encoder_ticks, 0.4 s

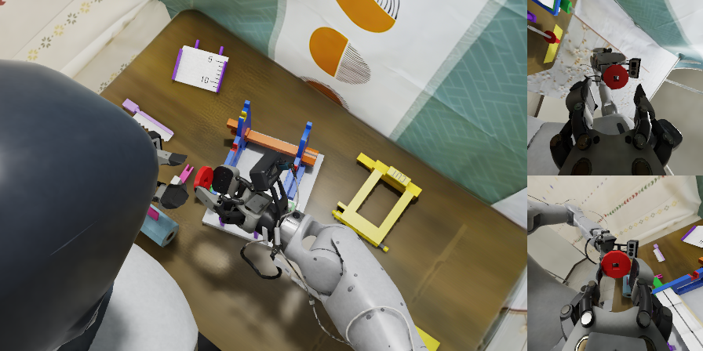R joints -27 -37 -1 -107 -3 -38 0, 298 35 263, -4 100 2, 84 4 -55, 49. L joints 65 -18 -19 -120 -82 -25 -29, 281 78 259, 41 -91 6, 52 29 80, 67. Camera 113 -203 1105, 28 19 -94, 55 -83 0
1742,1625,2036,832,2010,1621,2045,49,2783,1841,1828,678,1115,1769,1718,67

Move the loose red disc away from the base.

1742,1625,2036,832,2010,1621,2045,6,2768,1806,1827,681,1127,1788,1749,68
